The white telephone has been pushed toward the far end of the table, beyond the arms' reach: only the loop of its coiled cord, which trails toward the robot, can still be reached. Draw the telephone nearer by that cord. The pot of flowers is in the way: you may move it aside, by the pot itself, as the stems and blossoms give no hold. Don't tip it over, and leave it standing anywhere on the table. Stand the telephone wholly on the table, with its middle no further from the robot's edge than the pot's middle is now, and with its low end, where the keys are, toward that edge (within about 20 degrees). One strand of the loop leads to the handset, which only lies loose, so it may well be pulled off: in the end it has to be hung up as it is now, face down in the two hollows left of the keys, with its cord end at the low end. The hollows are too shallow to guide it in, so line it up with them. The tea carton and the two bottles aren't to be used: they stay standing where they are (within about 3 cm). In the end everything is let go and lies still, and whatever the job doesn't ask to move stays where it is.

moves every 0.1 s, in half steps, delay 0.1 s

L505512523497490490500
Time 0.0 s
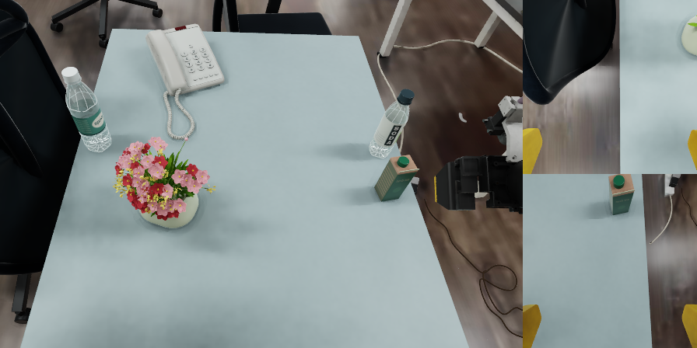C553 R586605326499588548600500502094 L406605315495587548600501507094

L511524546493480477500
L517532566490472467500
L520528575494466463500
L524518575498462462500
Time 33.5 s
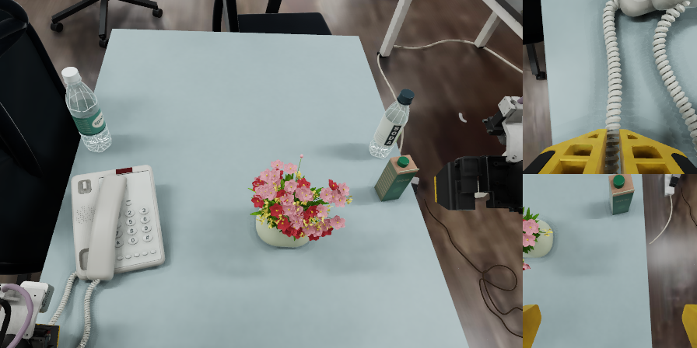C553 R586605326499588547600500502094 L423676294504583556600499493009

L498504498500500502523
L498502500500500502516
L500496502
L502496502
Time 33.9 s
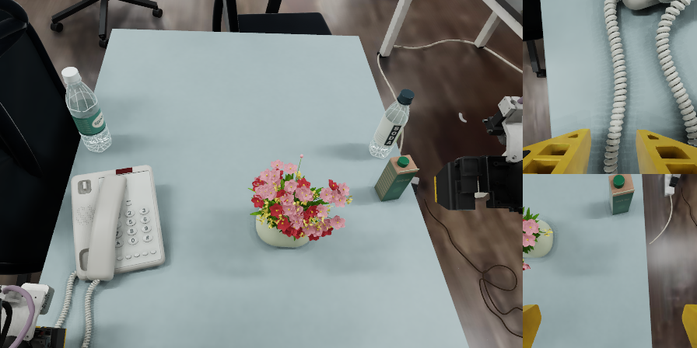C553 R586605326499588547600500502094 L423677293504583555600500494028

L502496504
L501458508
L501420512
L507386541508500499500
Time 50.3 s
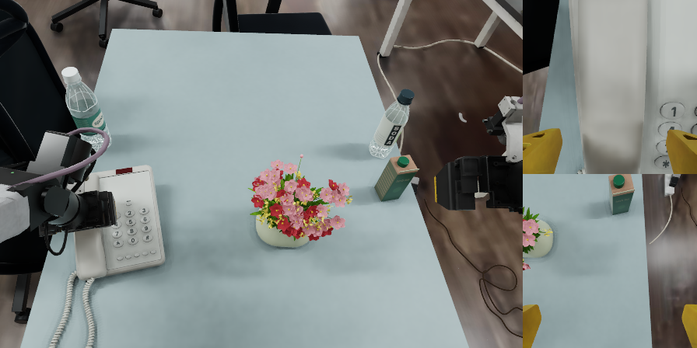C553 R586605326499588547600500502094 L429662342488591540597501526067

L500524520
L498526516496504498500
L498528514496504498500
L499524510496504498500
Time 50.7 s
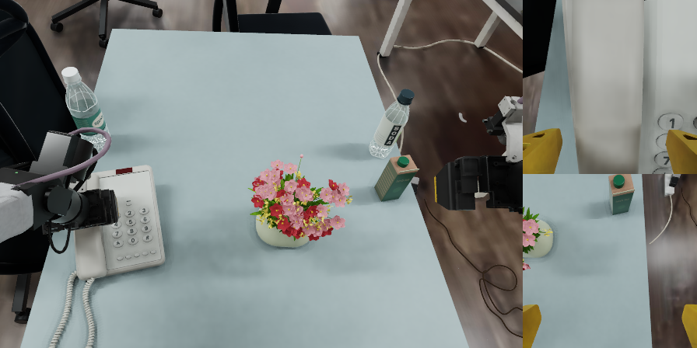C553 R586605326499588547600500502094 L429664344488590542597501526067

L497522506494504497500
L498522502492504497500
L498522504492504497500
L498522504494504497500
L498520504494504497500
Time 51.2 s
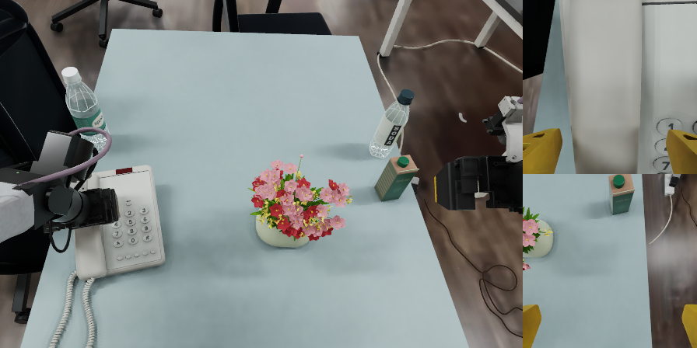C553 R586605326499588547600500502094 L429664344489590541597500525067

L500514504
L502506504
L502500504
L499498506
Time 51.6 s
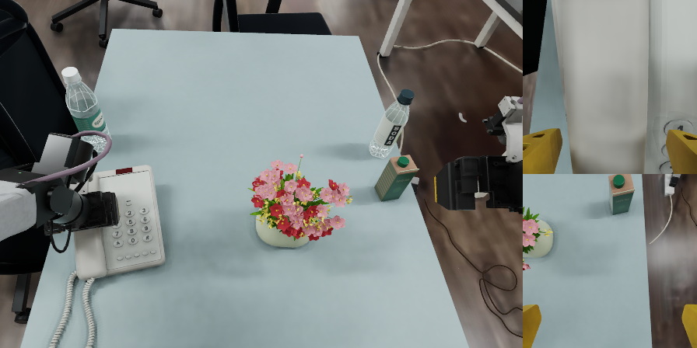C553 R586605326499588547600500502094 L429667344490591539597500524067

L500496504
L500496504
L500496502
L500496502
L500496502
L500498502
L500496502
L500496502
L500496502
L500498502
L500496502
L500498502
L500498502
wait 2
L496498502500500500484
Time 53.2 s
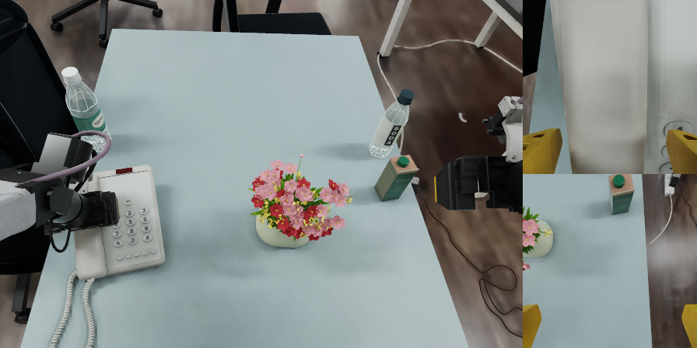C553 R586605326499588547600500502094 L429667344491591539597500524067

L492498501500500500484
L492498499500500500460
L496500498500500500460
L500500498500500500460
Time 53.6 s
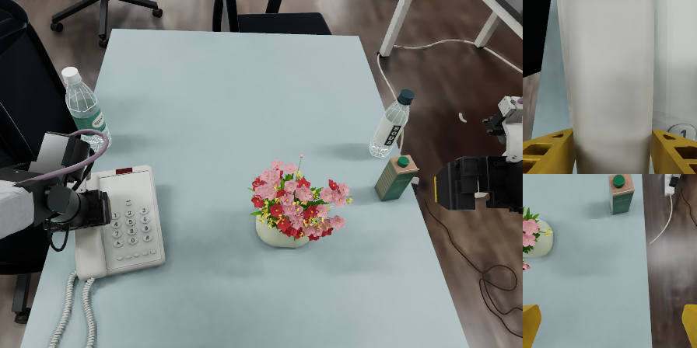C553 R586605326499588547600500502094 L428666345490591540597500524045

L500500498500500500460
L498500498500500500460
L494488501
L491476507
L491476507
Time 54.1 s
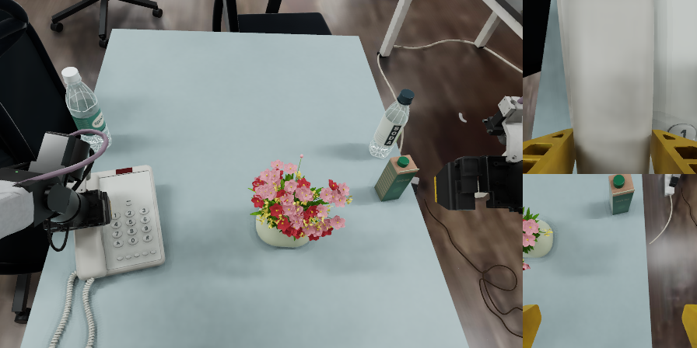C553 R586605326499588547600500502094 L428666345490592539597500525045

L497480508
L500488504
L502490502
L502490502
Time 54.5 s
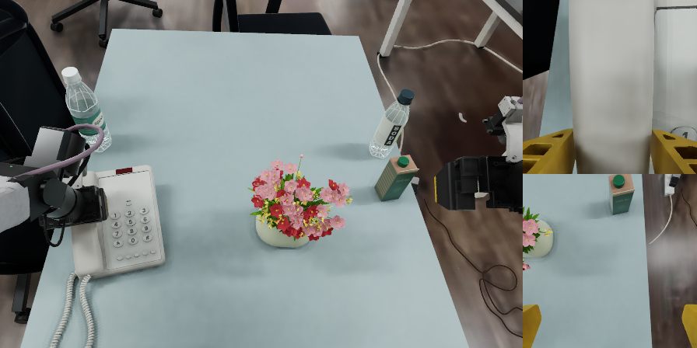C553 R586605326499588547600500502094 L427664345490591539597500525045

L502492502
L502494502
L500494502
L500494502
L500496500
L500496500
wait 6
L500504500
L500510500
L500516498
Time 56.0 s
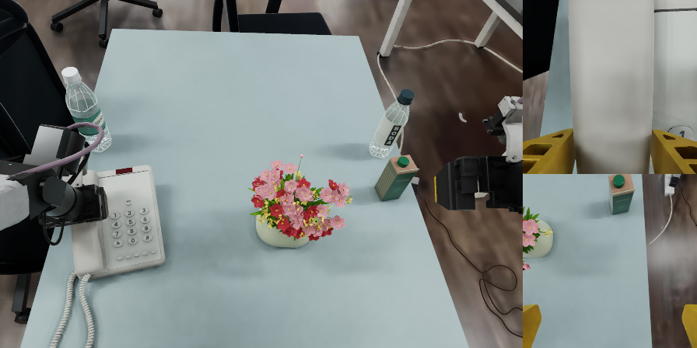C553 R586605326499588547600500502094 L427664346490591540597500524045

L498522496
L499524490
L500526486494498501490
L498526484494498501490
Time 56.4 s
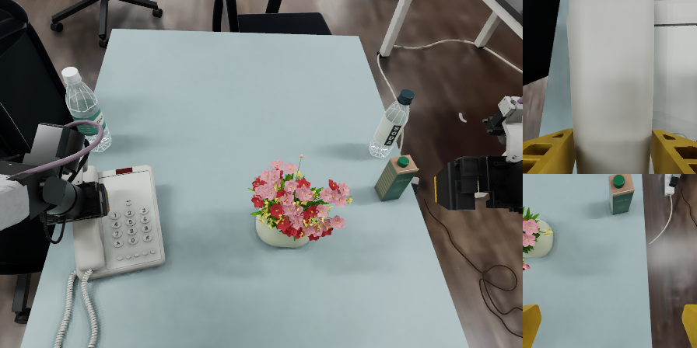C553 R586605326499588547600500502094 L427663348491590542597499524045

L498526484494498501490
L498526484492498501490
L498526484492498501490
L499522488494498501490
L499520490
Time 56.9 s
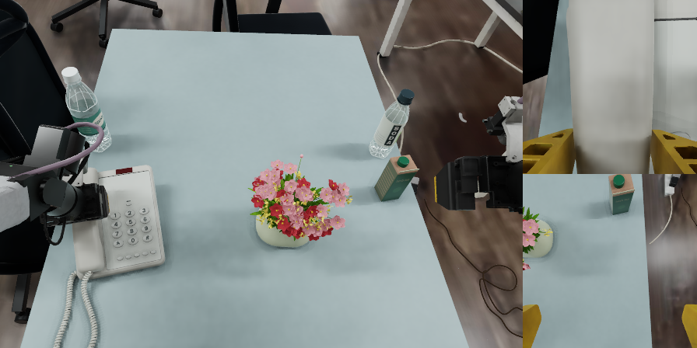C553 R586605326499588547600500502094 L427664346490591541597499524045

L499514494
L498510496
L500508498
L500508498
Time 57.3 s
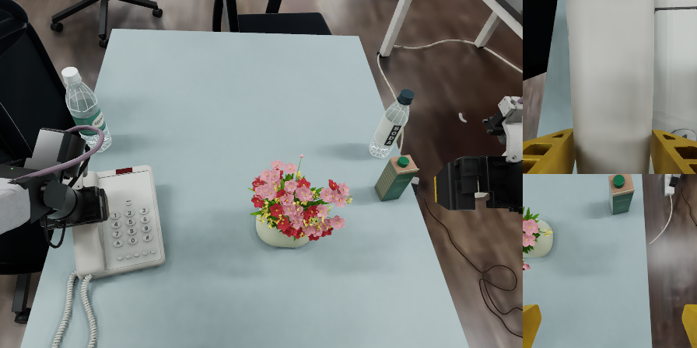C553 R586605326499588547600500502094 L427665346490591540597499525045

L498508498
L498506498
L500504500
L500502500
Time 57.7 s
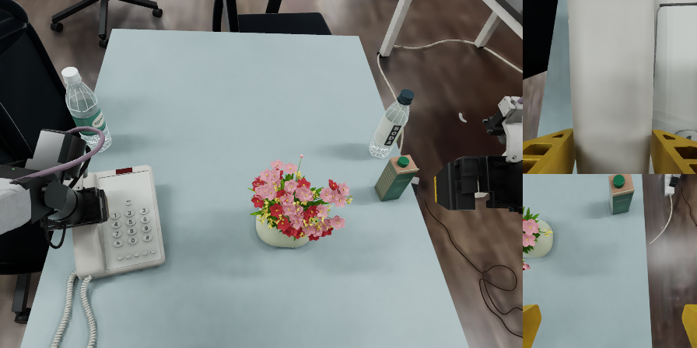C553 R586605326499588547600500502094 L427666346490591540597500525045

hold
L500502500500502500522
L500502500500502500522
L500502500500502500519
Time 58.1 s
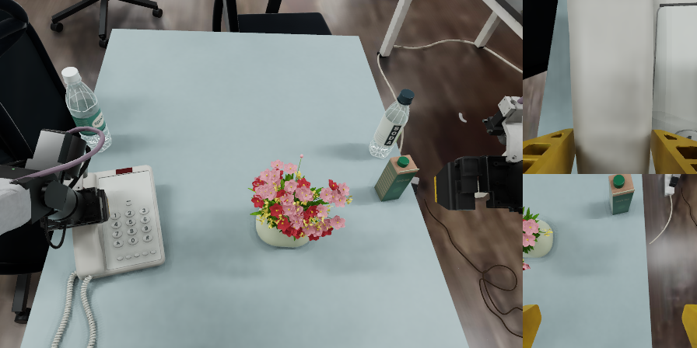C553 R586605326499588547600500502094 L427666346490591540597500525065

hold
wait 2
L503476492
L506448485
L511414471510502503507
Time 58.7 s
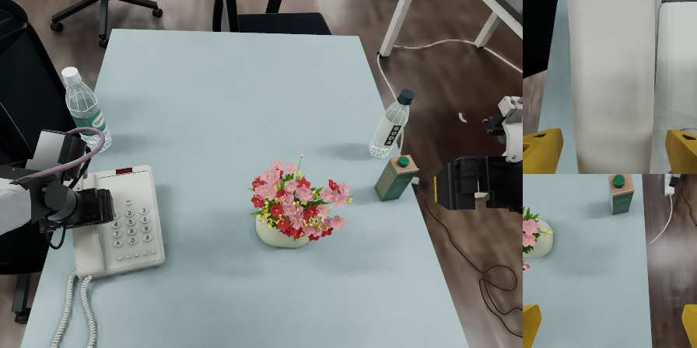C553 R586605326499588547600500502094 L426667342489593534597502525065

L517372476530500503507
L524346470544502505511
L522358450541500507508
L511414459526496505500
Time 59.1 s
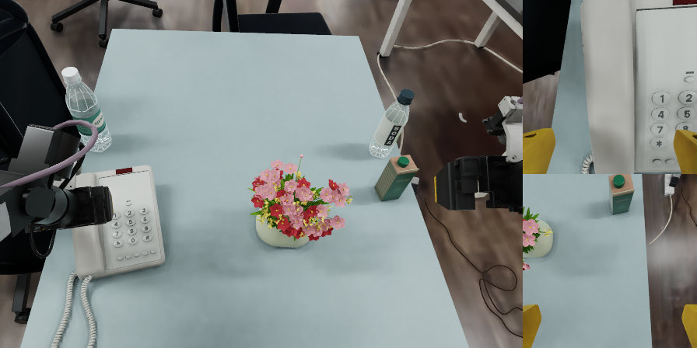C553 R586605326499588547600500502094 L430648337488586550598501522079

L501456476514494502500
L493484489504492500500
L497490492
L499486494
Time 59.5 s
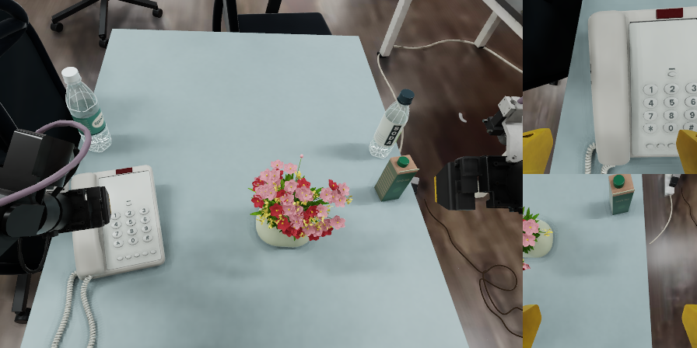C553 R586605326499588547600500502094 L431644335486584553597501523079

L498486496
L500486496
L500486498
L502488498
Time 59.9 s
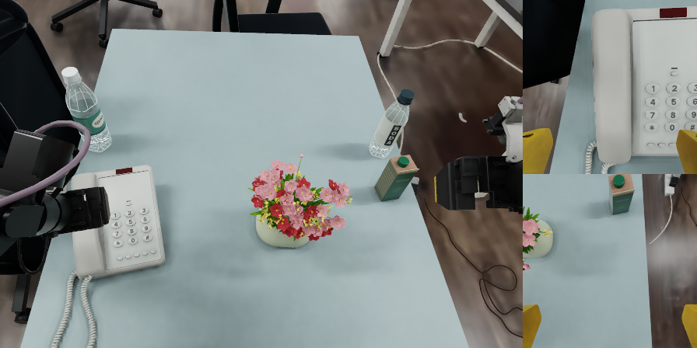C553 R586605326499588547600500502094 L430643334486583553597501525079

L500492500
hold
hold
hold
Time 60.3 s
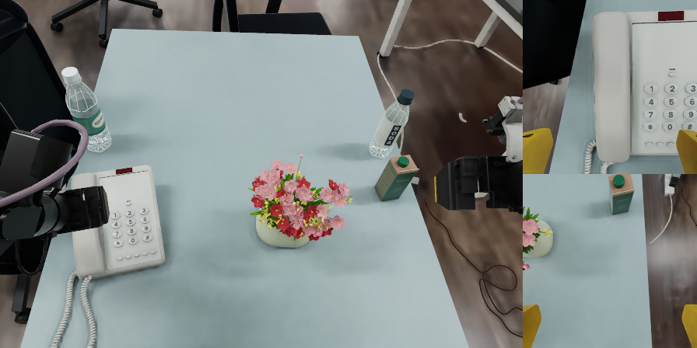C553 R586605326499588547600500502094 L430643334486583554597500525079

hold
hold
hold
hold
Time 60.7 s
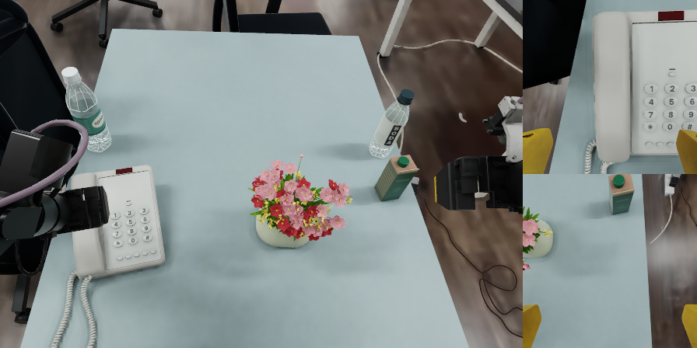C553 R586605326499588547600500502094 L430643334486583554597500525079

hold
hold
hold
hold
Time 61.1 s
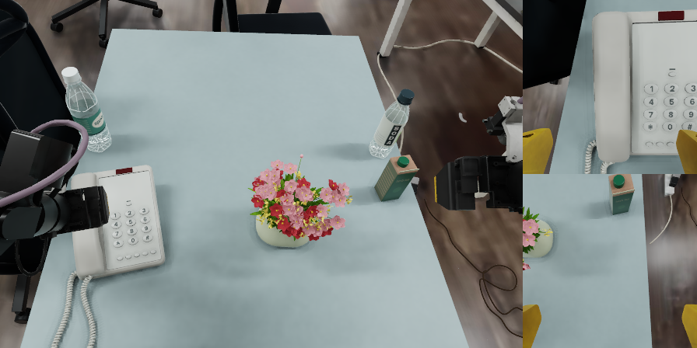C553 R586605326499588547600500502094 L430643334486583554597500525079

hold
hold
hold
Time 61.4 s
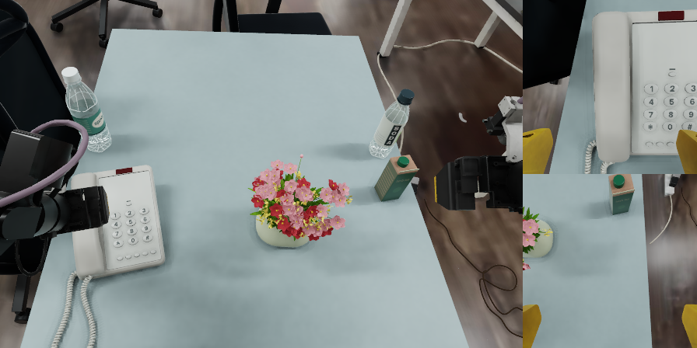C553 R586605326499588547600500502094 L430643334486583554597500525079

hold
hold
hold
hold
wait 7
done
